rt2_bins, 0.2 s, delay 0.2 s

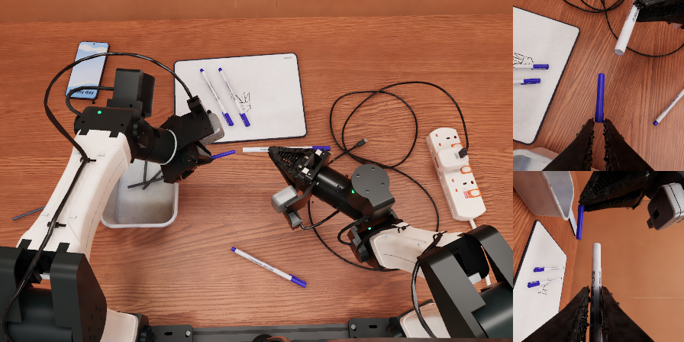R 316 -17 174, 59 81 -6, 7 2 100, 8. L 320 109 160, 13 -61 -78, -95 -31 9, 7. Camera 7 24 905, 35 -1 -93, -3 -100 0

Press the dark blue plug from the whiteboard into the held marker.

0 127 128 129 128 128 128 250 128 127 128 127 128 128 253
